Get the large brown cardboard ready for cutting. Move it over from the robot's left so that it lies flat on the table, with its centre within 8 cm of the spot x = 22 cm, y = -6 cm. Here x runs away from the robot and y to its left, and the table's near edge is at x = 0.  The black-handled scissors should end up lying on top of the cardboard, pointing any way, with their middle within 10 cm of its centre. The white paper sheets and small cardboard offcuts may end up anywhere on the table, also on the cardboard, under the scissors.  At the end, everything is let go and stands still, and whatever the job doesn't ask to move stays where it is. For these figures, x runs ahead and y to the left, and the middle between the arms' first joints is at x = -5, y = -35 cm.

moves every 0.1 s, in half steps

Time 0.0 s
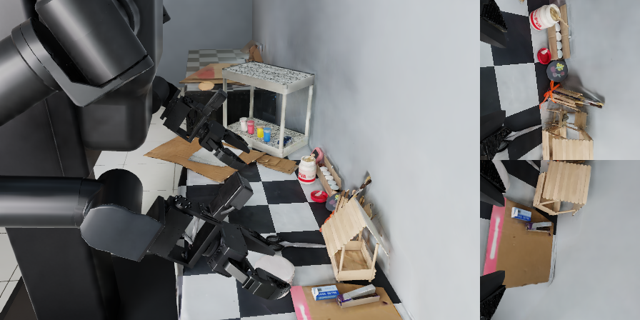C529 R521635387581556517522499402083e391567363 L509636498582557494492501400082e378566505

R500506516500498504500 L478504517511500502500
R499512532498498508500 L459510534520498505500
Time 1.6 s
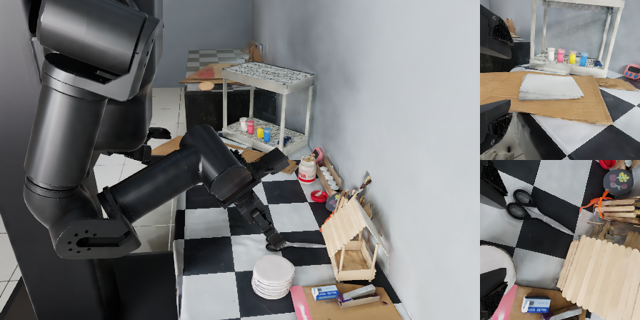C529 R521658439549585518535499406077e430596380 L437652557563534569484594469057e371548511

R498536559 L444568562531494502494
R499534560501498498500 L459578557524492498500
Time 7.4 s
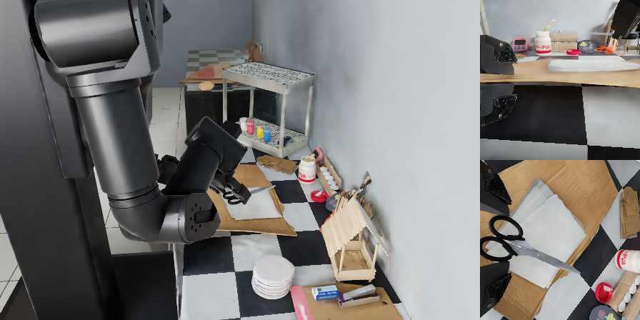C529 R494659485533584544580500440062e465598379 L474669527591540509460592497014e387563531

R491520523500492500490e531494511 L479506497496500537507
R494522522498490499490 L472506497496500537500
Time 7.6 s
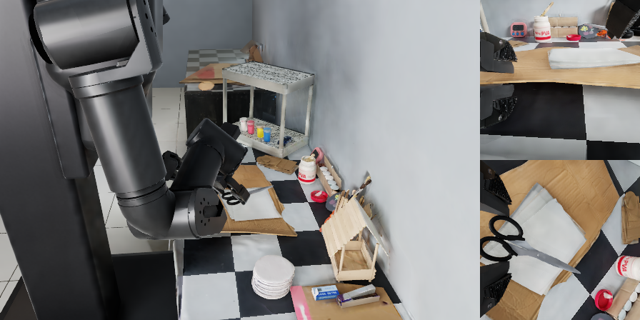C529 R493661487531584545582500442062e468597381 L471670527585552508448585496017e386558535

R492522521498490499490 L456502495495500527500
R491520523500492500490 L447498494497500517500
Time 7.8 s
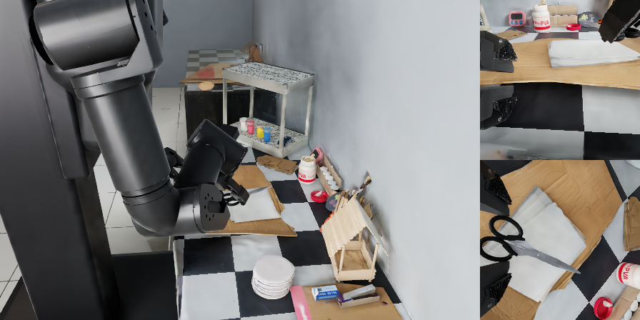C529 R493663490530584545584500445062e469597382 L467670527581559507441581495019e385554537

R491522523500492500490 L443488494498500511500
R491522523501490498490 L447472494
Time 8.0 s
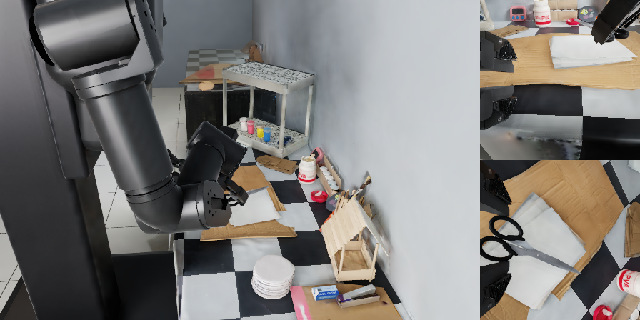C529 R492666492528584547585500448062e470597384 L462668526579561507439579495019e384550538

R494516518501492498490 L460462497
R496512511 L469460498
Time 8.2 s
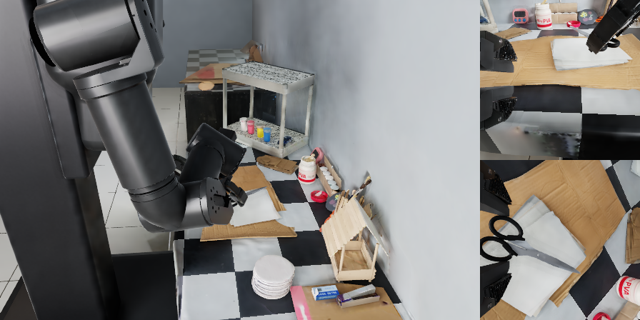C529 R491667493528584547586500450062e471596385 L459664526579561507439579495019e383545538

R499506509e515496509 L485476498
R500502504e514496504 L494494499
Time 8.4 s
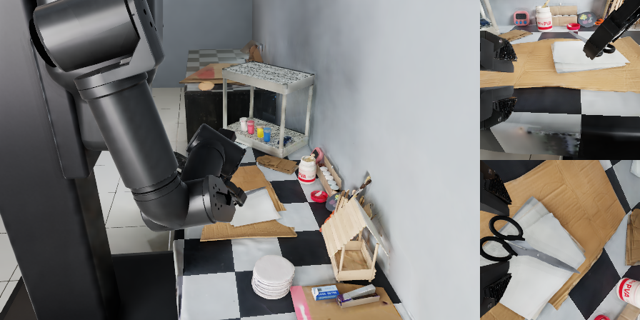C529 R491668494527584548586500450062e472596385 L457662526579561507439579495019e382543539

hold
hold
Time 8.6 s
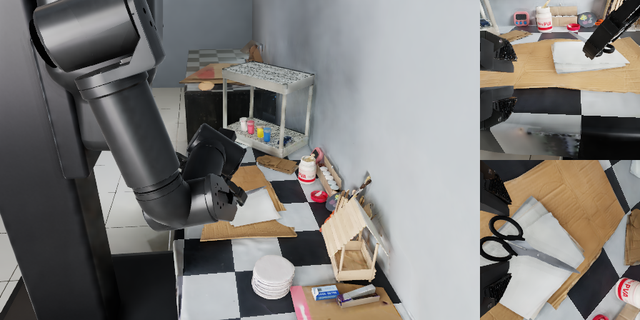C529 R491668494527583548587500450062e473596385 L457662526579561507439579495019e382543539

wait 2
R500514500
R500526500
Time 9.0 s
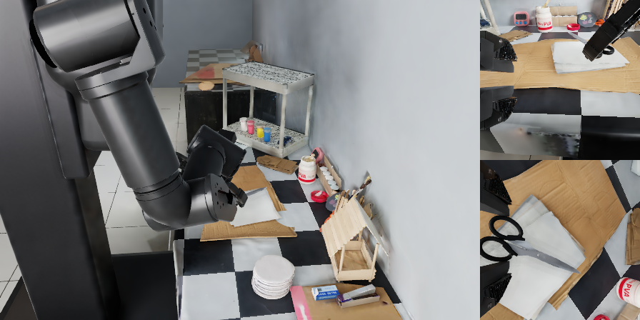C529 R491669494528583548586500450062e473596385 L457662526579561507439579495019e382543539

R498532499
R497530501
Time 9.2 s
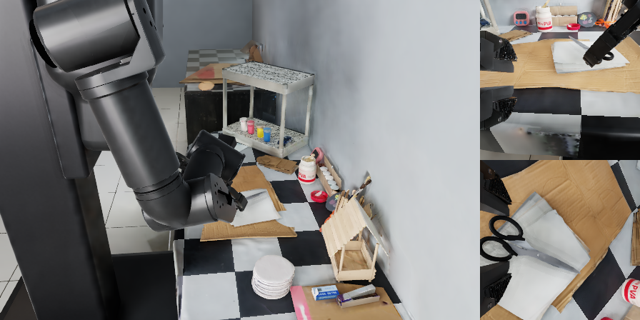C529 R491673494528584547586500450062e473596385 L457662526579561507439579495019e382543539

R499522502
R499518502
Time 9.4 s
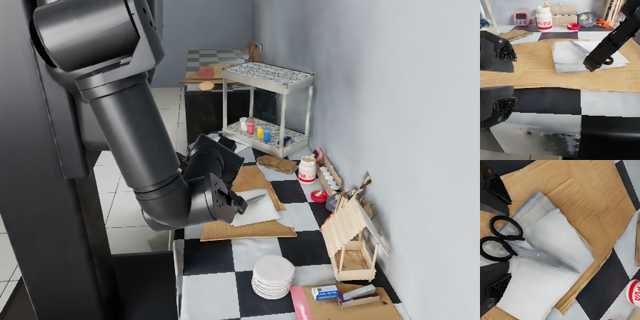C529 R491675494528584547586500450062e473596386 L457662526579561507439579495019e382543539

R498508503
hold
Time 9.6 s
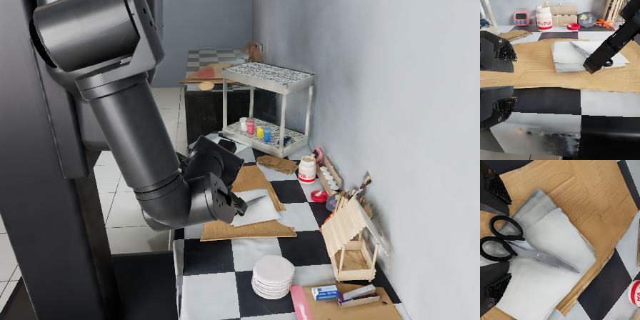C529 R491676494528584547586500450062e473596386 L457662526579561507439579495019e382543539

R500498504e510498503
Re508498502
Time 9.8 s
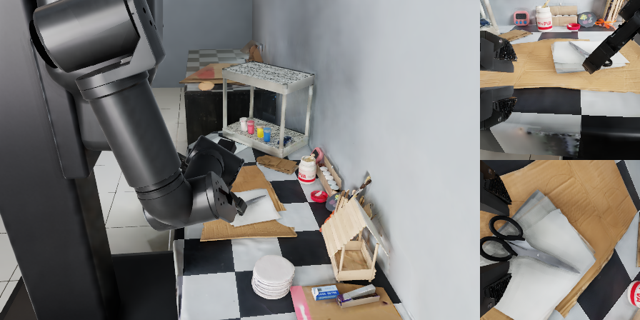C529 R491676494528584547586500450062e473596386 L457662526579561507439579495019e382543539

hold
hold
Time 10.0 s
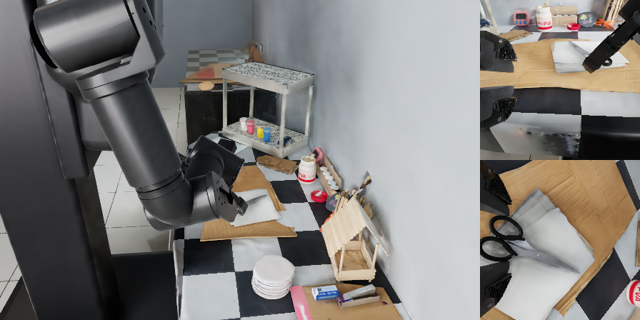C529 R491676494528583547587500450062e473596386 L457662526579561507439579495019e382543539

hold
hold
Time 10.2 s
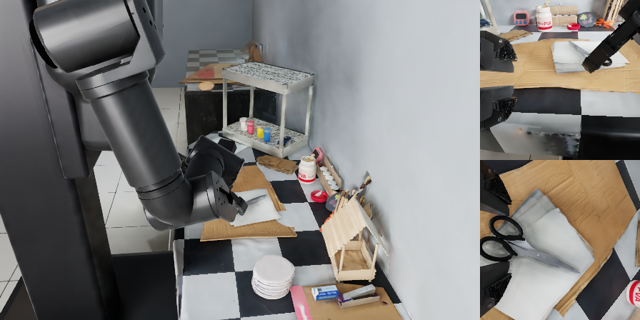C529 R491676494528583548587500450062e473596386 L457662526579561507439579495019e382543539

R497498501499498502516
R498498499499498502516
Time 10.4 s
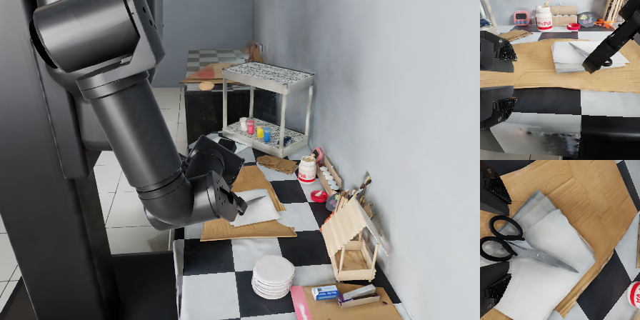C529 R491676494527584547587500450066e474596386 L457662526579561507439579495019e382543539

R502496501500500500513
R500496500500500500507
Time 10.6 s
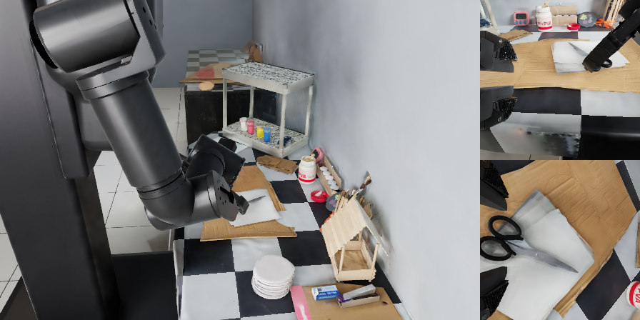C529 R491675494527584547587500450076e474596386 L457662526579561507439579495019e382543539

R497472493
R494450490
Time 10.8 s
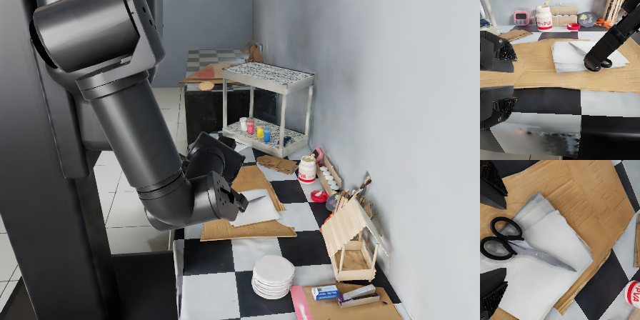C529 R490672493527584547587500450077e474596385 L457662526579561507439579495019e382543539

R490436482
R484430472
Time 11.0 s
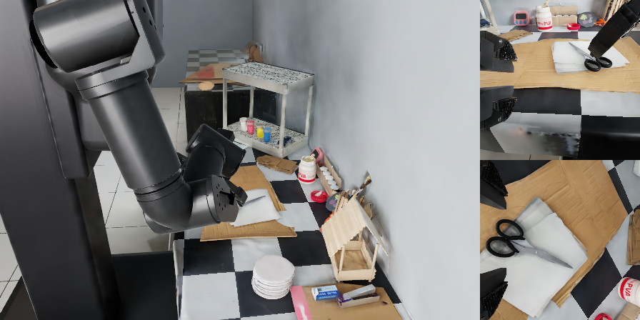C529 R489665491527584547587500450077e473596383 L457662526579561507439579495019e382543539

R484442472
R488454481
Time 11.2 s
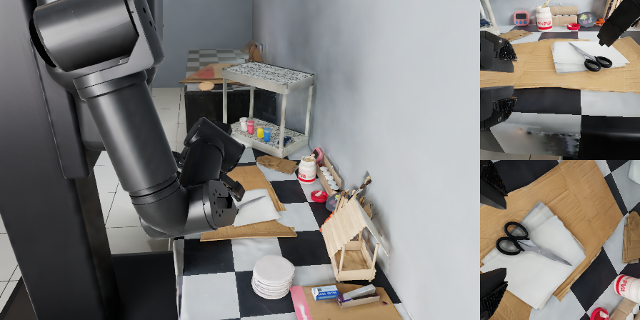C529 R488660489527584547587500450077e473596380 L457662526579561507439579495019e382543539

R493478489
R498494496e508498495
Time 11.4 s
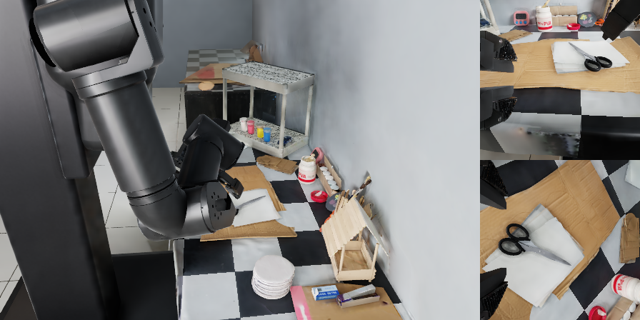C529 R487658488527584548587500450077e472596379 L457662526579561507439579495019e382543539

R500502496e511496497
R502502497
